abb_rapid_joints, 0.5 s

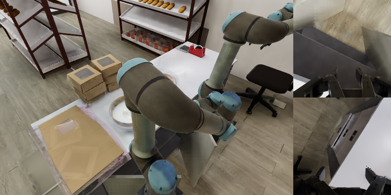R joints -10 -81 85 -95 -72 -39, 113 -891 689, 31 -6 -95, 83 50 24, 88. L joints -14 -91 133 -118 -75 -134, 120 -53 439, 30 17 -94, -49 87 0, 45. Camera -142 542 1275, 51 -52 -68, -71 -70 0
T_ROB_R: MoveAbsJ [-10.2,-81.5,85.5,-94.9,-71.8,-39.3], vmax, fine, tool0;
T_ROB_R: g_MoveTo 87.6;
T_ROB_L: MoveAbsJ [-13.7,-91.0,132.6,-117.9,-75.4,-134.0], vmax, fine, tool0;
T_ROB_L: g_MoveTo 44.5;

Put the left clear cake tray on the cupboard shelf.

T_ROB_L: MoveAbsJ [11.2,-82.9,122.4,-89.1,-59.0,-157.8], vmax, fine, tool0;
T_ROB_L: g_MoveTo 44.3;
